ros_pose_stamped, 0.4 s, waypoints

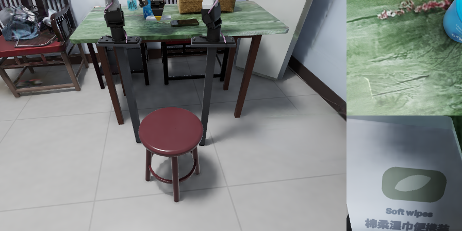R 149 45 84, 0 1 -100, 100 4 0, 48. L 280 268 314, 47 -2 -88, -2 -100 1, 94. Camera -982 -116 427, 73 7 -68, 7 -100 -2
right_pose: {position: {x: 0.1493, y: 0.0448, z: 0.0842}, orientation: {x: -0.694, y: -0.720, z: -0.002, w: 0.002}}
right_gripper: {position: 0.0477}
left_pose: {position: {x: 0.2802, y: 0.2680, z: 0.3136}, orientation: {x: 0.970, y: -0.008, z: 0.242, w: 0.008}}
left_gripper: {position: 0.0942}

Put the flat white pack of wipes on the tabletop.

right_pose: {position: {x: 0.2374, y: 0.0825, z: 0.0668}, orientation: {x: -0.665, y: -0.747, z: 0.006, w: 0.000}}
right_gripper: {position: 0.0331}
left_gripper: {position: 0.0944}
